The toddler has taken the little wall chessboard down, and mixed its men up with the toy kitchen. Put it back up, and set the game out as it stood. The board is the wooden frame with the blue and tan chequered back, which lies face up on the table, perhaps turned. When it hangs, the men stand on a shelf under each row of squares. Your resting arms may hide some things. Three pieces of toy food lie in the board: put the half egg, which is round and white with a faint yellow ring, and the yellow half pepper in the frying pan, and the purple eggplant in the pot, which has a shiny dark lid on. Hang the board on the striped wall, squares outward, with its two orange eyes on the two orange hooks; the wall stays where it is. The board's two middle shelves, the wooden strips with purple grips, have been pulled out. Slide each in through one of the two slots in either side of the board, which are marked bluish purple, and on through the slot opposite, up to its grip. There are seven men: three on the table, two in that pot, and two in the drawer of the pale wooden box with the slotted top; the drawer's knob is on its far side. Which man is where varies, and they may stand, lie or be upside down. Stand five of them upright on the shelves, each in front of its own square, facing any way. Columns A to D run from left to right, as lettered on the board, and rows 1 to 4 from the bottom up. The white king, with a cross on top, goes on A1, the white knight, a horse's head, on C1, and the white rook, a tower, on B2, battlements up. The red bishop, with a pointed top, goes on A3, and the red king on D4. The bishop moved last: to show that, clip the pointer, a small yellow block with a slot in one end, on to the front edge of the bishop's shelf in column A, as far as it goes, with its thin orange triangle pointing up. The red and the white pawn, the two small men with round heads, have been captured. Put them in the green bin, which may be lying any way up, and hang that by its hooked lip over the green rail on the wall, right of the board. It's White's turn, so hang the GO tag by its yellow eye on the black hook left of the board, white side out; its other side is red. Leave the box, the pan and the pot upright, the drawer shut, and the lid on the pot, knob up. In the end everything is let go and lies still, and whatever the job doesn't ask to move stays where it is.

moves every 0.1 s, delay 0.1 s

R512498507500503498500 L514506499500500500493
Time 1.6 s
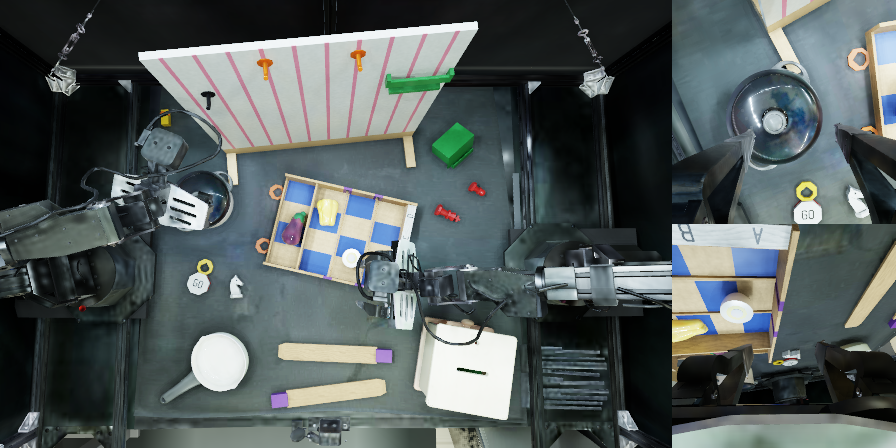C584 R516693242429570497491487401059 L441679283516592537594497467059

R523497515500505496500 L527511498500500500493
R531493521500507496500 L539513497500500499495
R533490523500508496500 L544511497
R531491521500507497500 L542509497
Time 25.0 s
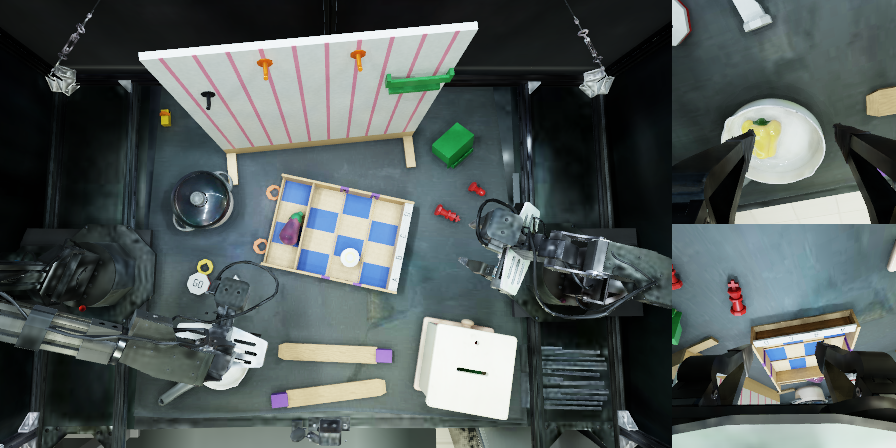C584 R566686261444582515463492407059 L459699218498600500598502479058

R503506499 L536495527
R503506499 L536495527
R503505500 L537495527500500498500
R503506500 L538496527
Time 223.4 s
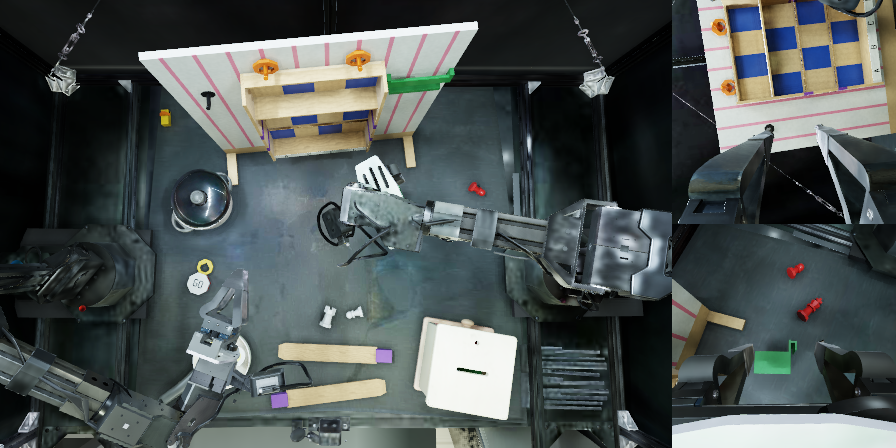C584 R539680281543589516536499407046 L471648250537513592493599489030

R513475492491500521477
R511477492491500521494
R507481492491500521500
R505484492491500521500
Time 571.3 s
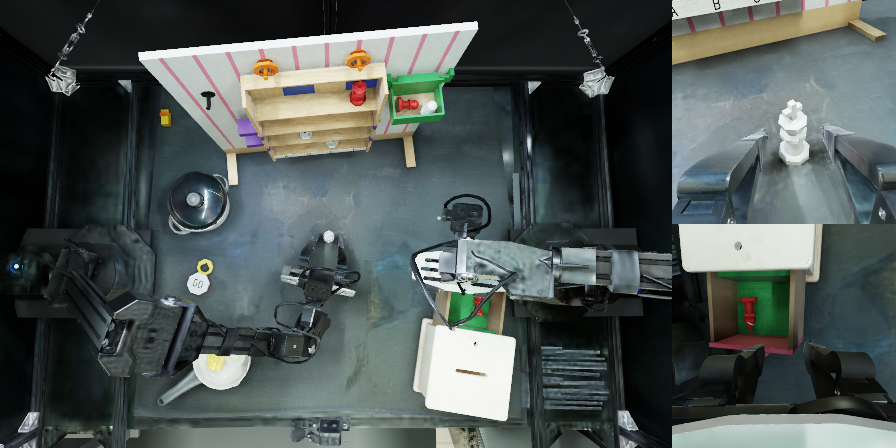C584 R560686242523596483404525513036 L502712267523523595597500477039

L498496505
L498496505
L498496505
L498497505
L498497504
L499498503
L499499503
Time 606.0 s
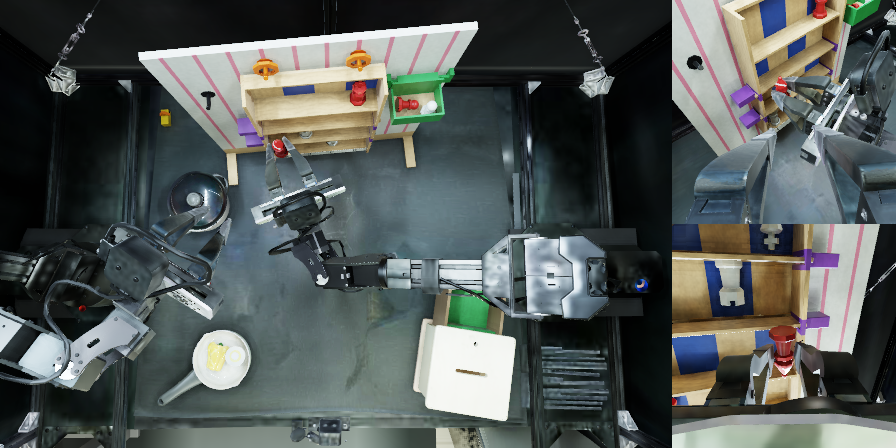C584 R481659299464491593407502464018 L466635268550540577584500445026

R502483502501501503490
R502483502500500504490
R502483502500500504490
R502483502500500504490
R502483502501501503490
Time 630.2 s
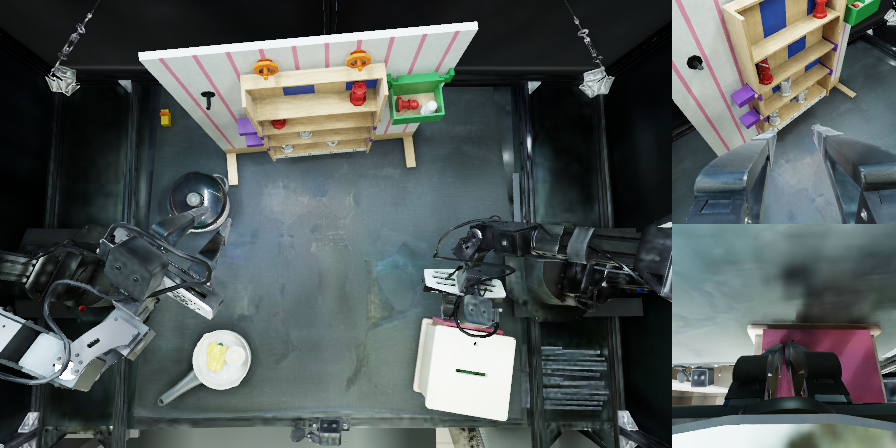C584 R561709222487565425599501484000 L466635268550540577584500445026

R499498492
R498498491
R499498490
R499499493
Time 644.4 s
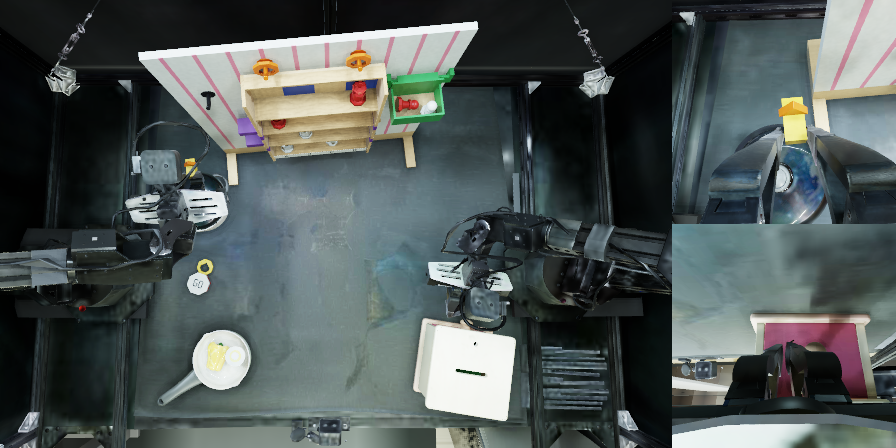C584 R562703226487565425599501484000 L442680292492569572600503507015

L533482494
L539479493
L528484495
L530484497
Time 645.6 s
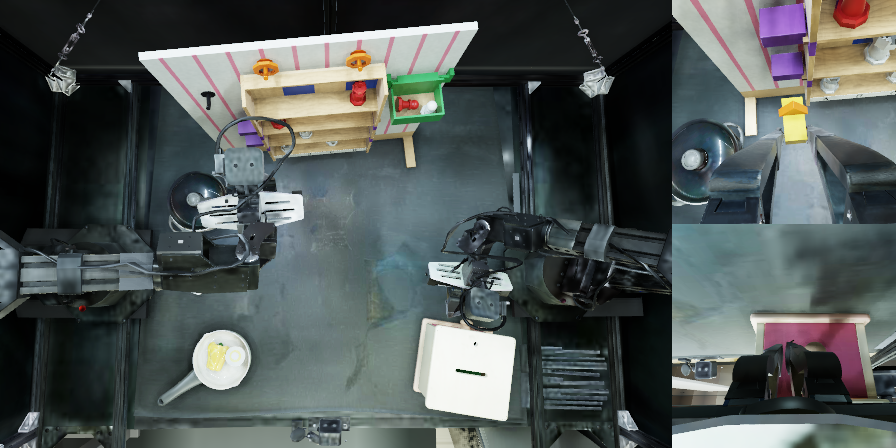C584 R562703226487565425599501484000 L473669289491570571600505508015

L520486509
L519485510
L515486512
L512487511
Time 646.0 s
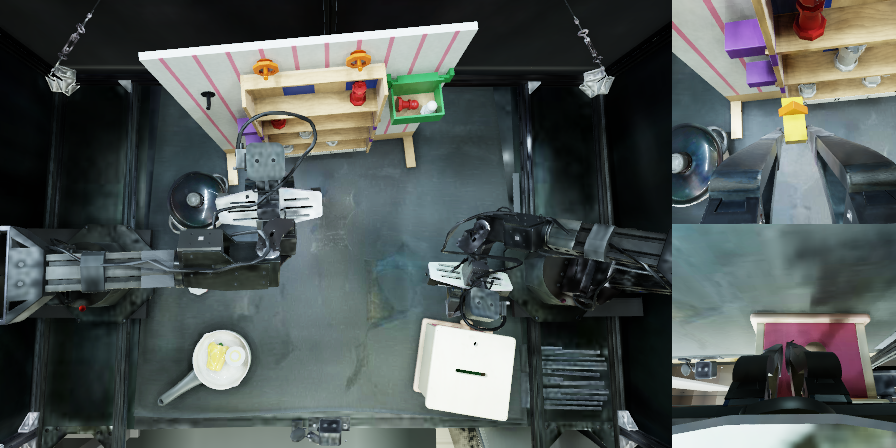C584 R562703226487565425599501484000 L479667291491570571600505507015

L507489510
L503489511
L502489512
L502490513
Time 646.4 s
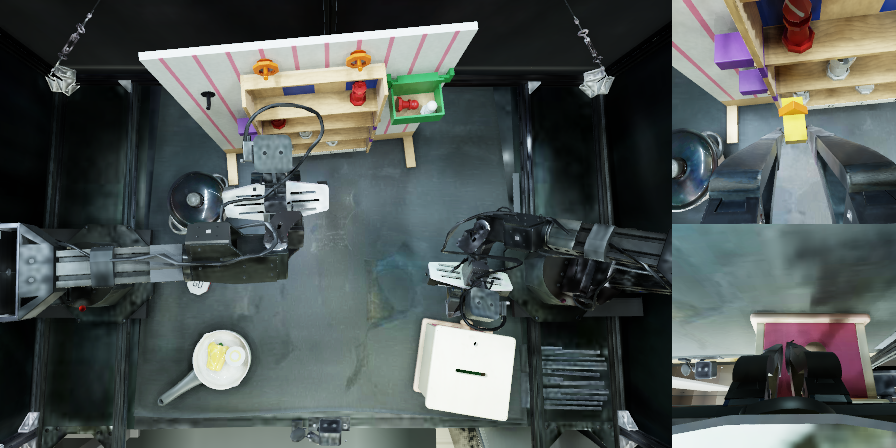C584 R562703226487565425599501484000 L480667293491570570600506507015

L502490512
L502489512
L502490509
L502490507
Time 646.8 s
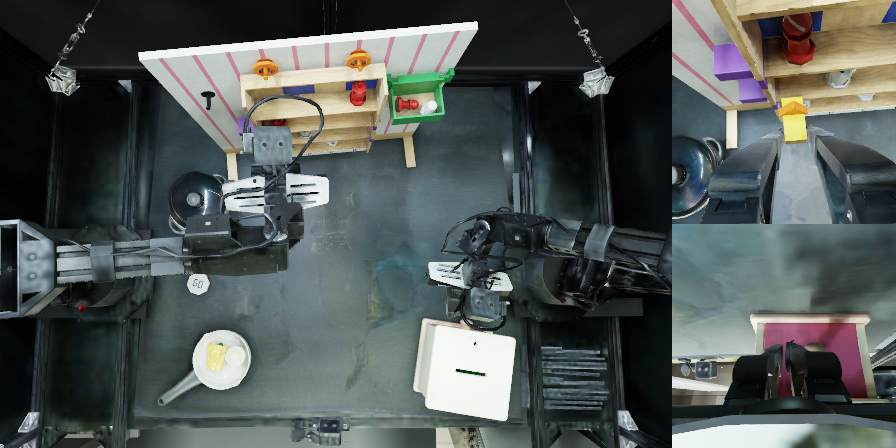C584 R562703226487565425599501484000 L480667295491571570600506508015

L502490505
L502490506
L502490506
L501490505
L501490505
L501490505
L501490506
L501490505
L502490505
L501490505
L501491504
L501493502
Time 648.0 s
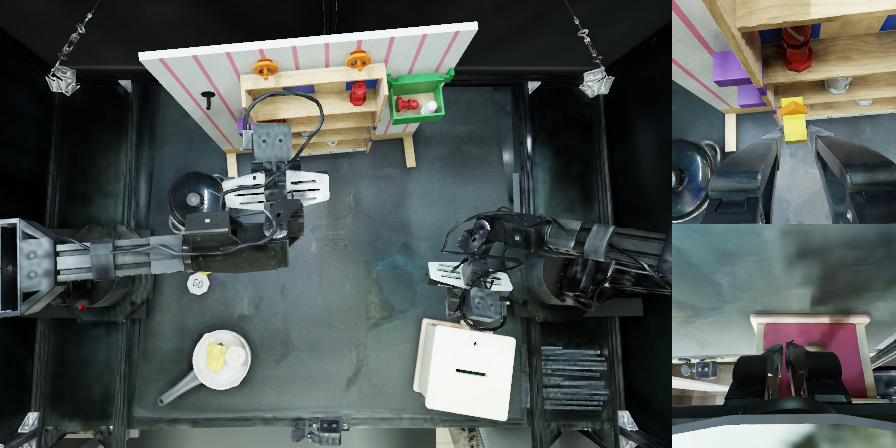C584 R562703226487565425599501484000 L480666296491570571600505508015

L501494502
L501494502
L500495501
L500494502
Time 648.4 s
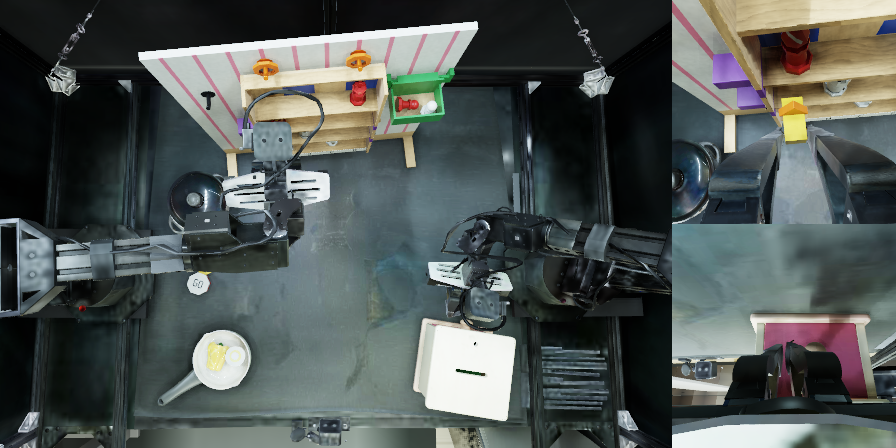C584 R562703226487565425599501484000 L481665297491570571600504508015

L500496502
L500495501
L500496501
L500495501
L500496500
L500496500
L500495500
L500496500
L500494503500501496490
L500492504501503492490
L500492503501502493490
L498496502501501496490
L497499500
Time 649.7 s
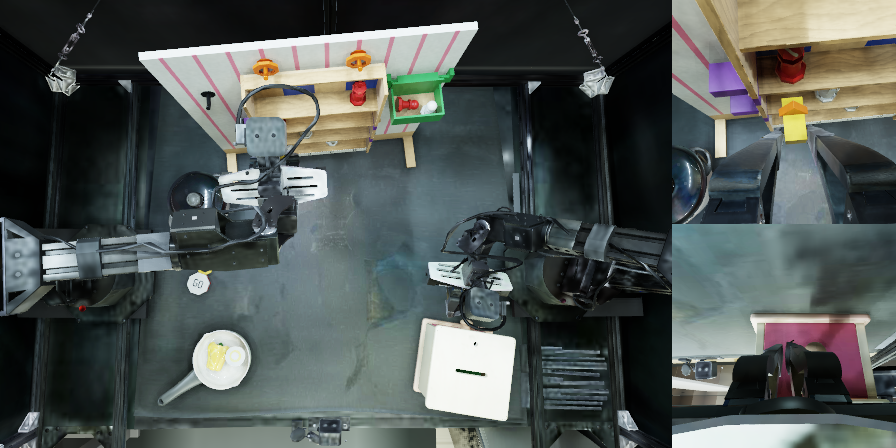C584 R562703226487565425599501484000 L482663298498570572600498505015

L497500500
L498499500
L497499500
L497499500
L497499500
L498499501
L498498501
L498499500
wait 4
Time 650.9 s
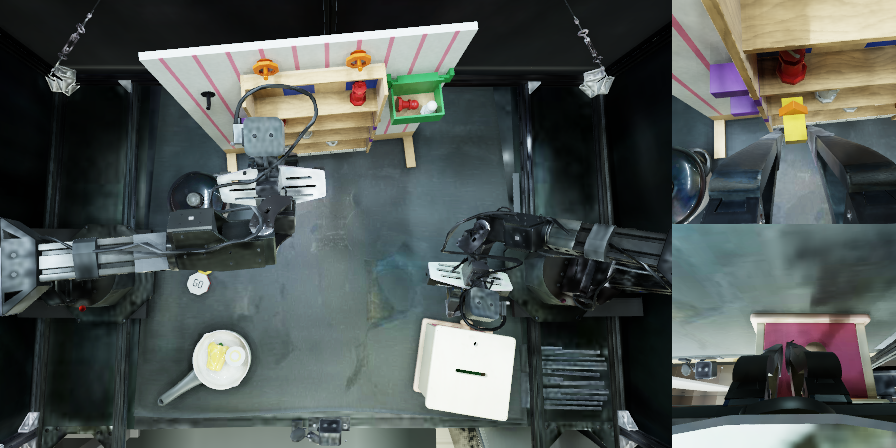C584 R562703226487565425599501484000 L481663298499570572600497505015

hold
hold
hold
hold
L500501500499500501490
L500502500
L501502500
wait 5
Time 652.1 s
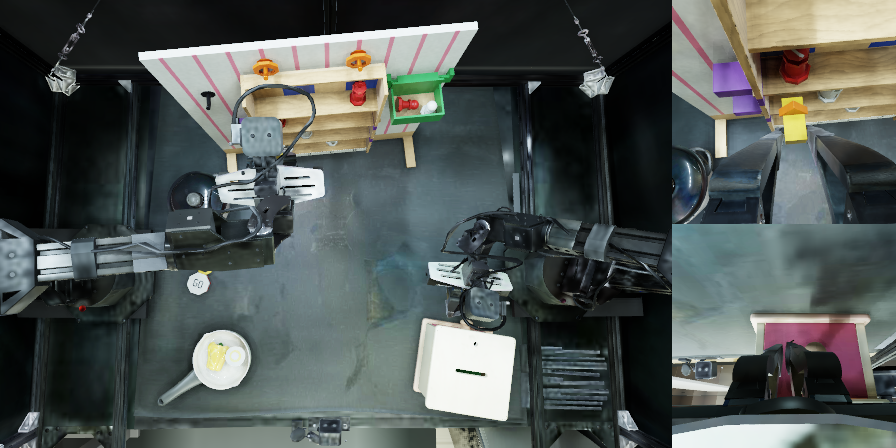C584 R562703226487565425599501484000 L481663298498570571600497505015

hold
hold
hold
hold
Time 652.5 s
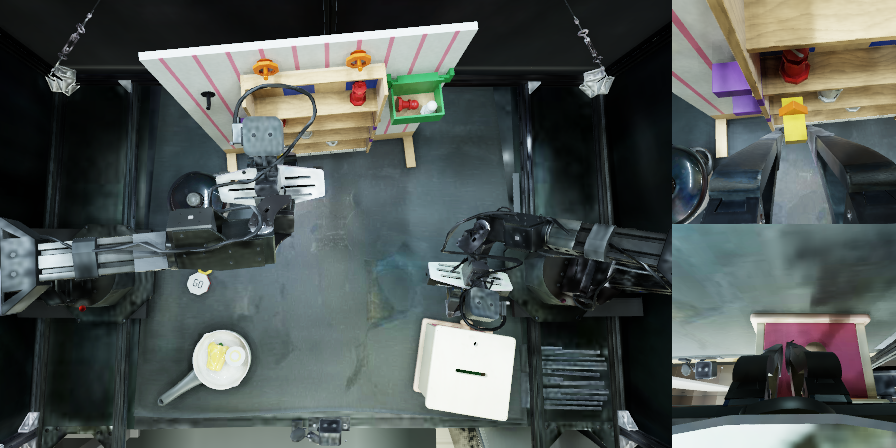C584 R562703226487565425599501484000 L481664298498570571600498505015

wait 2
L500500502
L500500503
L500500504
L500500505
L500500505
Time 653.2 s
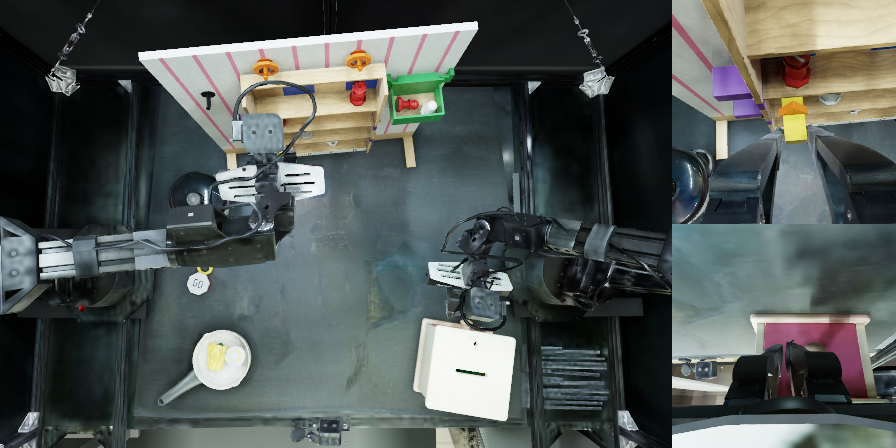C584 R562703226487565425599501484000 L481664299498570571600498505015

L500500505
L500500503
hold
hold
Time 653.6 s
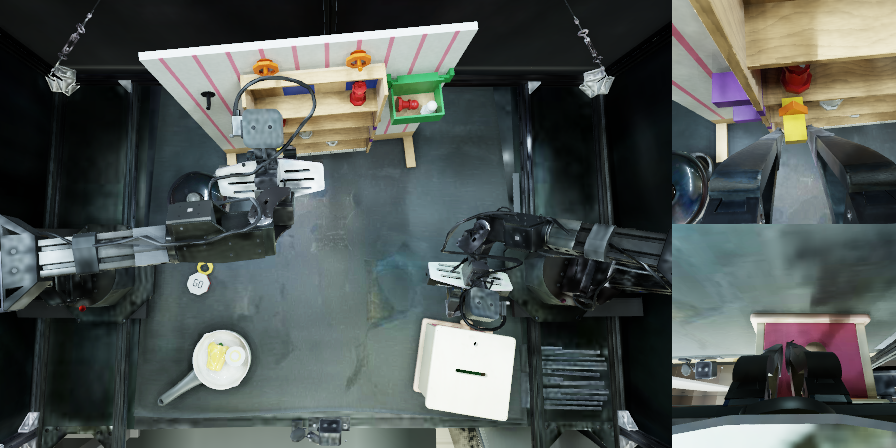C584 R562703226487565425599501484000 L480664300498570571600498505015

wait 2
L500499499
L501499496
L500500494
L501500492
L501500492
L502500493
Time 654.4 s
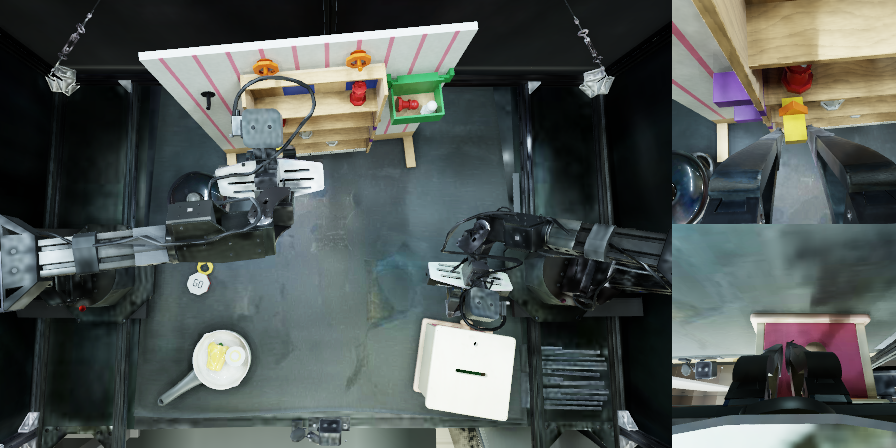C584 R562703226487565425599501484000 L480664300497570571600498505015

L502500494
L501500495
L501500495
L501500495
L501500495
L501500495
L502499495
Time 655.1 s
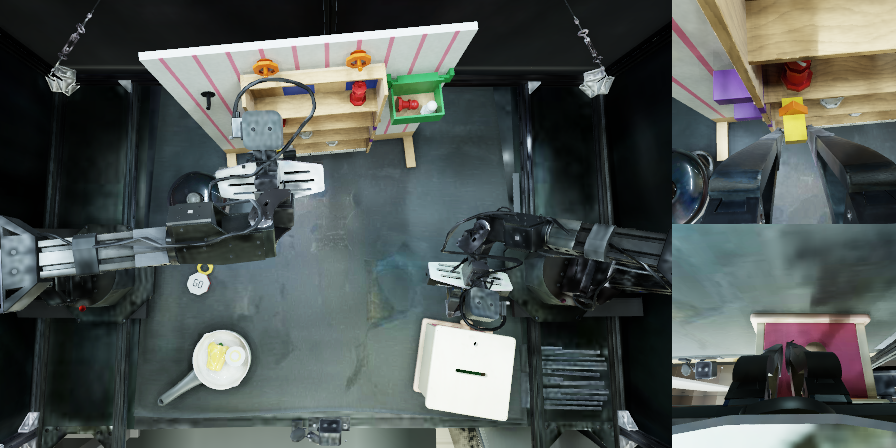C584 R562703226487565425599501484000 L481664299498570571600498505015

L501500497
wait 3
L500500501
L499499503
L499500504
L499500505
L499500506
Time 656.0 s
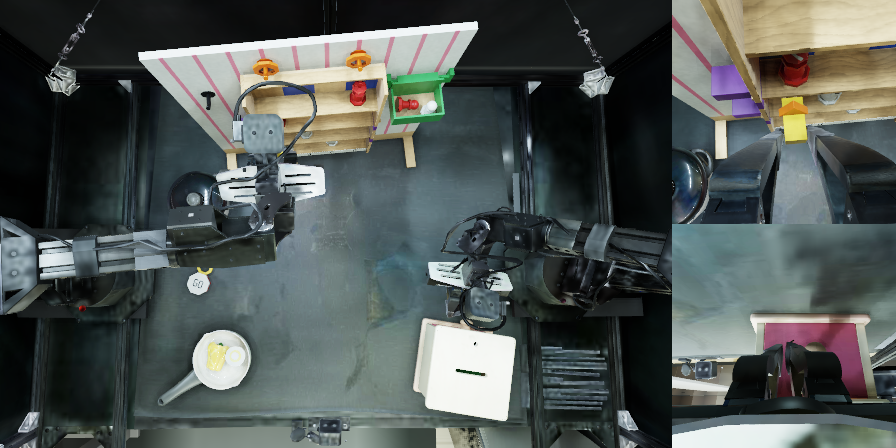C584 R562703226487565425599501484000 L481664298498570571600498505015

L499500507
L499499506
L498500505
L499500504
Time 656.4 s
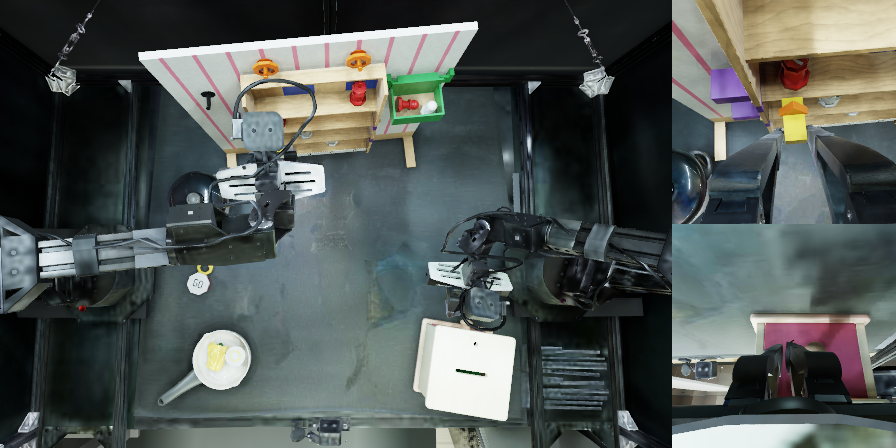C584 R562703226487565425599501484000 L481664299498570571600497505015

L499500504
L499500504
L499500504
L498500504
L499500504
L499500504
L499500504
L498500504
L498500504
L498500504
L499500502
L499500500
L499500497
L500501494
L500500495
L501500496
L500500497
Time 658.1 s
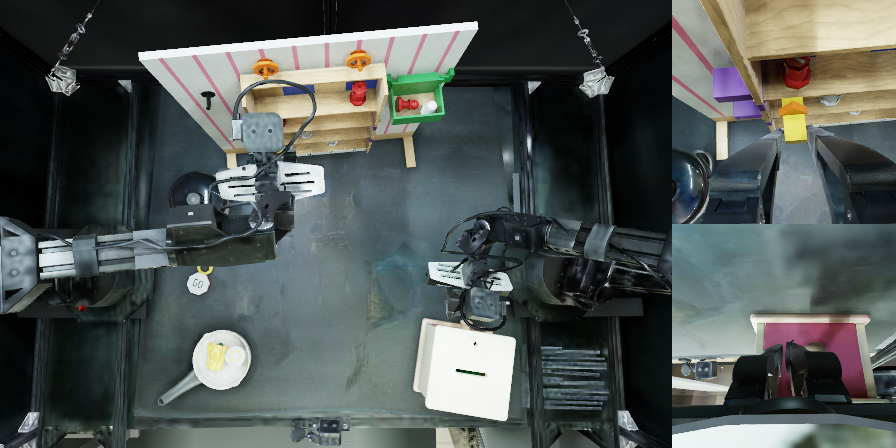C584 R562703226487565425599501484000 L481664299498570571600498505015

L501500498
L501500498
L500500498
L500500498
L501500497
L501501497
L500500498
hold
L500500498
L500500498
L500500500
L500499502
L500500503
L500500505
L500499504
L499499505
L499500504
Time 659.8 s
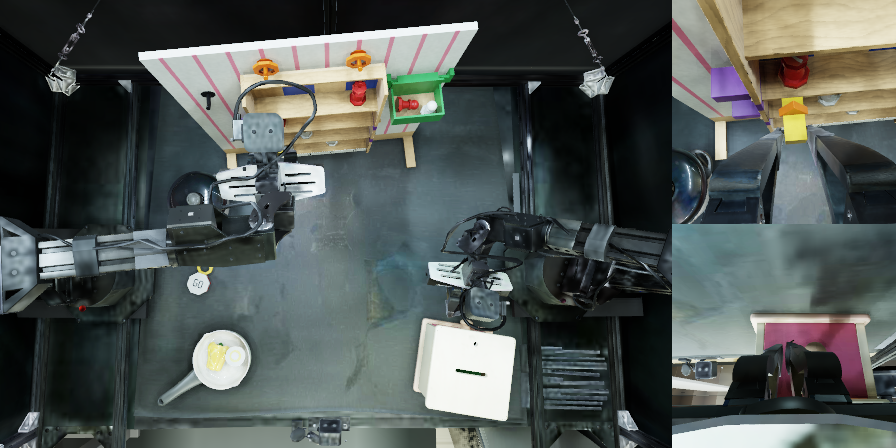C584 R562703226487565425599501484000 L481664299498570571600498505015

L499499504
L499500503
L499500503
L499500504
L499500504
L499500504
L499500503
L499500503
L499499504
L499499503
L498500504
L499499503
L499500502
L499501500
L499500498
L499501497
L500500497
L500500498
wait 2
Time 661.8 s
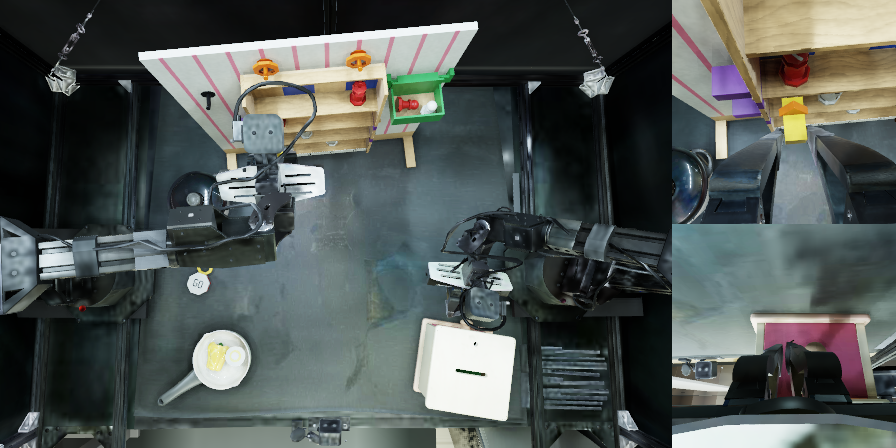C584 R562703226487565425599501484000 L481664298498570571600498505015

hold
L500499498500499501490
L500499497
L501499498
L502500499
L502501500
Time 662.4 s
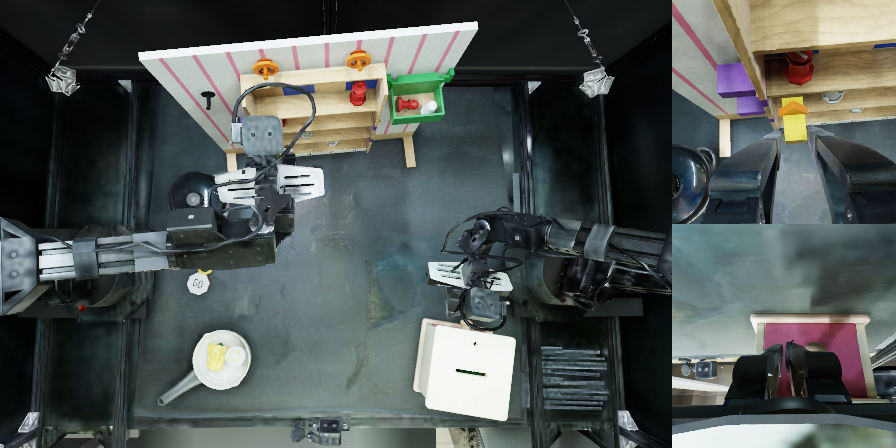C584 R562703226487565425599501484000 L480663298496570571600499506015

L502501500
hold
L502500500
hold
hold
hold
L502500500
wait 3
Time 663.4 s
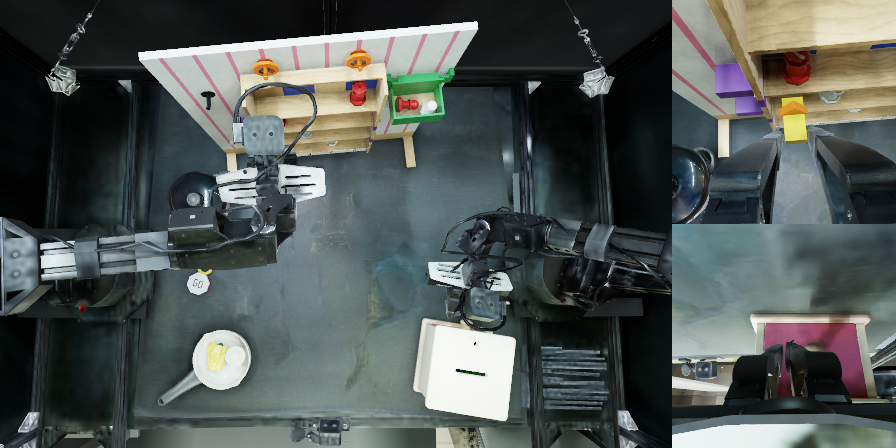C584 R562703226487565425599501484000 L481663298497570571600499506015

hold
L500501502
L500500503
L499500505
L499500506
L499501507
L498500509
L498500507
L498500505
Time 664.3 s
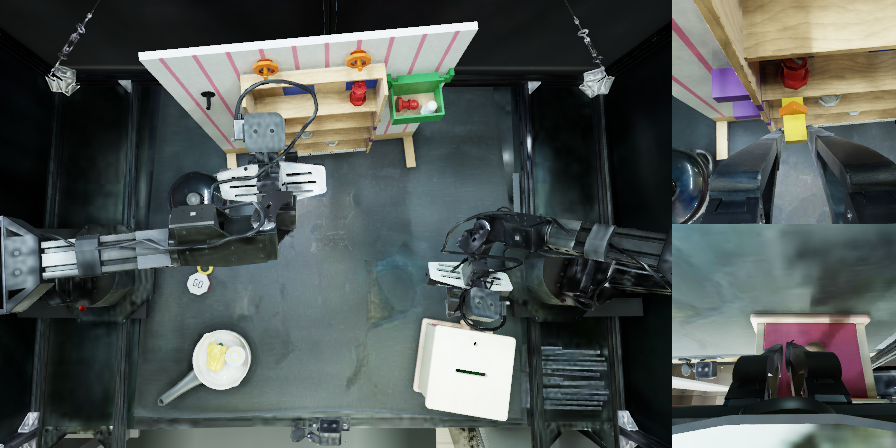C584 R562703226487565425599501484000 L481663299497570571600499506015

L498500504
L498500504
L498500504
L498500504
L499500503
L499500502
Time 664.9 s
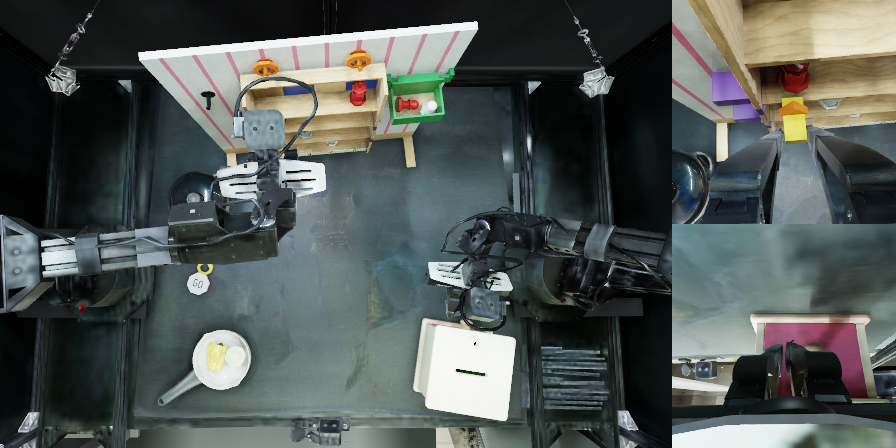C584 R562703226487565425599501484000 L481663300497570571600499506015

L499500502
L499500502
L499500502
L499500502
L499501502
L499500502
L499500502
L499500502
L499500504
L498501505
L498500506
L498499508
L498500509
L497500510
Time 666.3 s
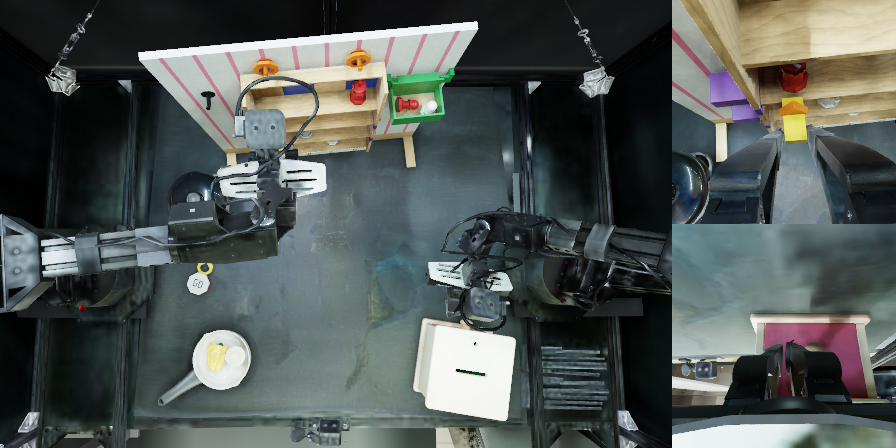C584 R562703226487565425599501484000 L481664300498571571600499505015

L497499510
L497499509
L498498505
L499498503
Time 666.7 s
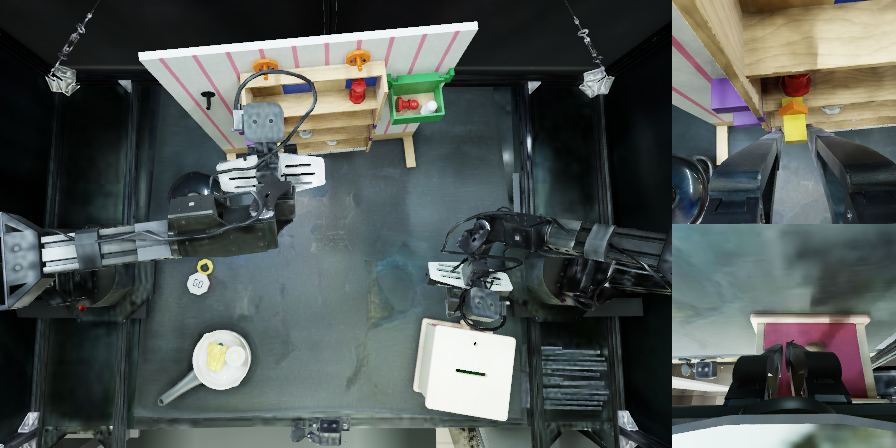C584 R562703226487565425599501484000 L481664302497571571600499506015

L500499503
L499498503
L499499503
L499499503
L499498503
L499498503
L499499503
L499499503
L499498503
L499498503
L499498503
L499499500
L499499498
L500498498
L500498495
L501499493
L501499493
L502499491
